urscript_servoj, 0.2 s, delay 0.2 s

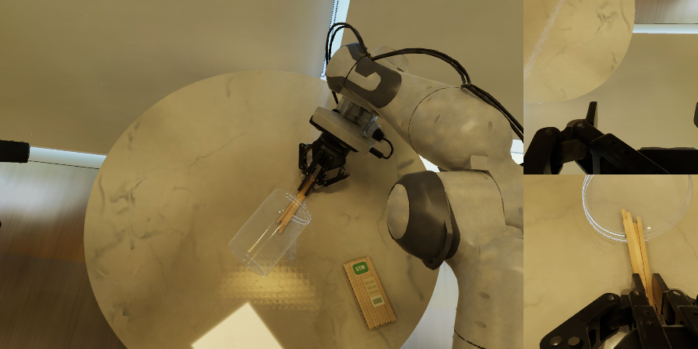R joints 3 61 8 -73 25 89 30, 526 -91 15, -68 43 -59, 53 85 0, 15. L joints 2 -63 8 -161 4 126 5, 349 366 399, 46 0 -89, 0 100 0, 88. Camera 70 -48 969, 45 6 -89, 13 -99 0
servoj([0.0459, 1.0629, 0.1375, -1.2661, 0.4297, 1.5541, 0.5234]) # right
rq_move(211) # right
servoj([0.0264, -1.0910, 0.1449, -2.8034, 0.0663, 2.2020, 0.0793]) # left
rq_move(0) # left

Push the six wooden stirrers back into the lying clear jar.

servoj([0.0486, 1.0153, 0.1302, -1.3219, 0.4106, 1.5789, 0.5082]) # right
rq_move(255) # right
